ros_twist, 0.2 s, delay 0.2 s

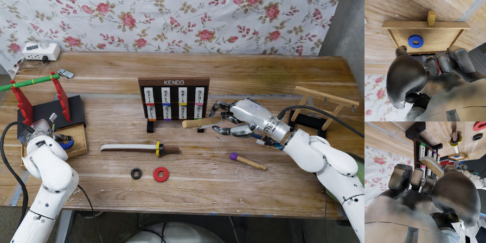R 514 -126 185, 4 89 -45, -85 -20 -48, 24, tips 31 -142 244, 31 -176 244, 29 -143 144, 51 -138 138, 63 -148 117. L 539 387 64, 23 -11 -97, 46 89 0, 62, tips -52 135 232, -49 208 231, -14 157 133, 6 160 130, 24 168 117. Camera 32 -28 877, 57 0 -82, -1 -100 0

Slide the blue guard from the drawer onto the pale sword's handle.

right_twist: {linear: {x: 0.000, y: 0.000, z: 0.000}, angular: {x: 0.00, y: 0.00, z: 0.00}}
right_gripper: {position: 0.005}
right_thumb: {thumb_x: 0.000, thumb_y: 0.000, thumb_z: 0.000}
right_index: {index_x: 0.000, index_y: 0.000, index_z: 0.000}
right_middle: {middle_x: 0.000, middle_y: 0.000, middle_z: 0.000}
right_ring: {ring_x: 0.000, ring_y: 0.000, ring_z: 0.000}
right_little: {little_x: 0.000, little_y: 0.000, little_z: 0.000}
left_twist: {linear: {x: 0.004, y: -0.002, z: -0.070}, angular: {x: 0.00, y: -0.01, z: 0.09}}
left_gripper: {position: 0.064}
left_thumb: {thumb_x: 0.000, thumb_y: 0.000, thumb_z: 0.000}
left_index: {index_x: 0.000, index_y: 0.000, index_z: 0.000}
left_middle: {middle_x: 0.000, middle_y: 0.000, middle_z: 0.000}
left_ring: {ring_x: 0.000, ring_y: 0.000, ring_z: 0.000}
left_little: {little_x: 0.000, little_y: 0.000, little_z: 0.000}
